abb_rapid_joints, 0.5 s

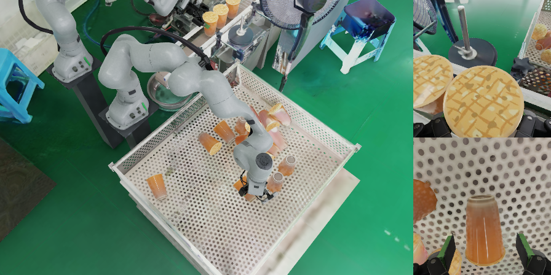R joints -64 68 -27 -75 35 133 2, 68 -928 -94, -1 2 -100, -97 22 2, 88. L joints -12 40 -18 -103 -103 154 140, 636 -189 99, 35 -78 -52, -91 -41 1, 79. Camera -459 -1096 1399, 36 30 -88, 65 -76 0
T_ROB_R: MoveAbsJ [-63.9,67.9,-27.1,-75.0,35.0,132.5,2.4], vmax, fine, tool0;
T_ROB_R: g_MoveTo 87.6;
T_ROB_L: MoveAbsJ [-11.6,39.7,-18.3,-102.6,-103.5,153.9,139.6], vmax, fine, tool0;
T_ROB_L: g_MoveTo 78.7;

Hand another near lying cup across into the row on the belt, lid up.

T_ROB_R: MoveAbsJ [-65.7,72.6,-25.1,-71.3,36.0,133.8,1.1], vmax, fine, tool0;
T_ROB_R: g_MoveTo 87.3;
T_ROB_L: MoveAbsJ [-11.8,40.5,-18.2,-102.4,-104.6,154.0,140.9], vmax, fine, tool0;
T_ROB_L: g_MoveTo 38.0;
